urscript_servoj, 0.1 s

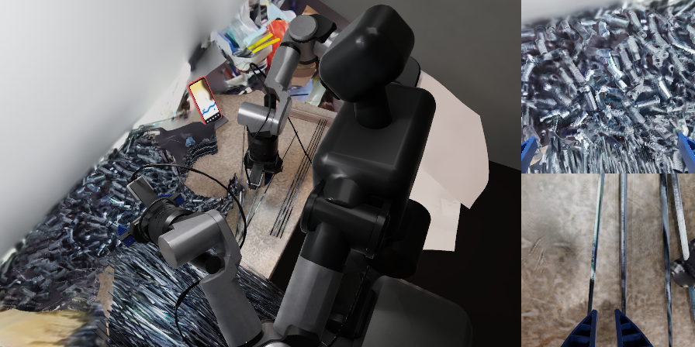R joints -99 -40 94 -111 93 -68 83, 286 -41 43, 0 1 -100, 99 17 0, 13. L joints -2 60 26 -133 -118 -71 -102, 440 322 250, 80 -21 -57, -26 -97 -1, 102. Camera -35 625 1031, 27 -55 -79, -89 -45 0
servoj([-1.7240, -0.7053, 1.6390, -1.9397, 1.6233, -1.1800, 1.4539]) # right
rq_move(223) # right
servoj([-0.0410, 1.0456, 0.4597, -2.3142, -2.0567, -1.2390, -1.7795]) # left
rq_move(0) # left

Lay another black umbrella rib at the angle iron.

servoj([-1.7251, -0.6916, 1.6352, -1.9044, 1.6114, -1.1838, 1.4330]) # right
rq_move(225) # right
